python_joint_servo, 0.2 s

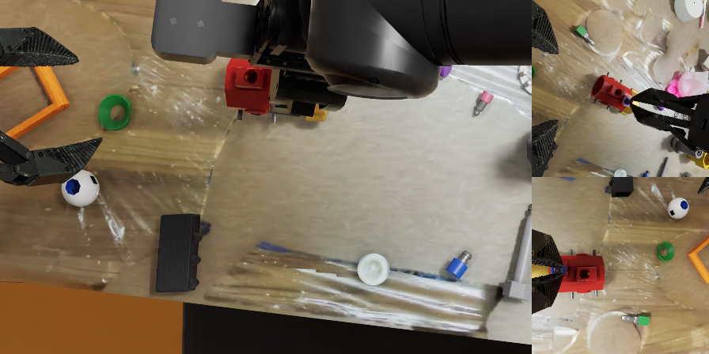R joints -68 -37 103 -113 -57 50 1, 306 -14 87, 4 39 -92, 100 -10 0, 8. L joints -17 77 -53 -135 40 37 -13, 280 150 151, 19 -54 -82, -94 -34 0, 77. Camera 146 -210 901, 8 25 -96, 2 -97 -25
right.servo_j([-1.188, -0.637, 1.796, -1.974, -0.986, 0.871, 0.009])
right.gripper.move(0.008)
left.servo_j([-0.300, 1.348, -0.921, -2.359, 0.693, 0.654, -0.233])
left.gripper.move(0.077)

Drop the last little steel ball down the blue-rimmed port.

right.servo_j([-1.181, -0.634, 1.803, -1.963, -0.976, 0.859, 0.013])
right.gripper.move(0.000)
